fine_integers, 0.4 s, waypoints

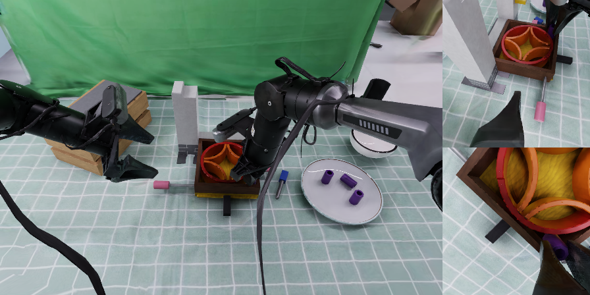R 357 -48 66, 7 7 -100, 69 -72 -1, 20. L 350 161 133, 19 -75 -64, -97 -24 0, 83. Camera 12 29 517, 69 -2 -73, 1 -100 3
35673,-4798,6572,-28715,-11604,-1358,1990,35021,16076,13321,19294,-15062,9102,8302

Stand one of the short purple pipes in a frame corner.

35670,-4711,6578,-28721,-11600,-1359,3490,35013,16084,13310,19297,-15066,9099,8227
